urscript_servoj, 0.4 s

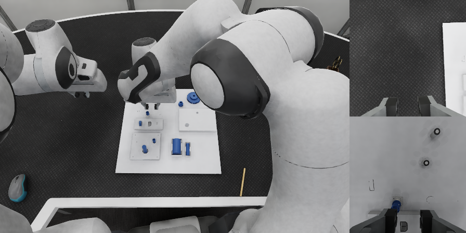R joints 23 33 5 -116 5 139 78, 489 33 61, -19 2 -98, -16 -99 1, 25. L joints 9 8 -6 -137 2 144 55, 502 270 171, 0 0 -100, -15 -99 0, 21. Camera -11 13 809, 51 -8 -86, -14 -99 0
servoj([0.4096, 0.5726, 0.0932, -2.0172, 0.0889, 2.4260, 1.3697]) # right
rq_move(173) # right
servoj([0.1505, 0.1365, -0.1095, -2.3868, 0.0285, 2.5208, 0.9546]) # left
rq_move(187) # left

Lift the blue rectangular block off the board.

servoj([0.2463, 0.5595, 0.1064, -1.9899, 0.1313, 2.2330, 1.1759]) # right
rq_move(174) # right
rq_move(184) # left
